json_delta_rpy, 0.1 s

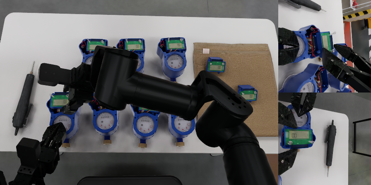R 385 217 159, 0 54 -84, 100 2 1, 52. L 305 236 115, 81 -14 -57, -17 -99 0, 0. Camera 152 0 943, 32 -3 -95, 1 -100 3

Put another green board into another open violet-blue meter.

{"right": {"position": {"x": 1.5, "y": 0.5, "z": -5.0}, "grip": 0.43}}
